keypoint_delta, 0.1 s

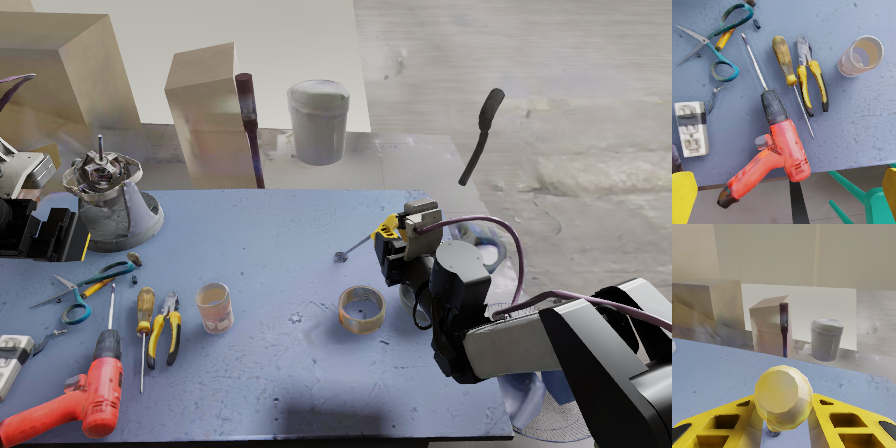R 90 493 567, -35 -4 94, 94 -2 35, 22. L -369 401 424, 6 89 44, 100 -2 -8, 94. Camera 709, 0 65 76, 100 0 0

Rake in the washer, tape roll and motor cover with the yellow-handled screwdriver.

R487487473503503498460504486 L500500500
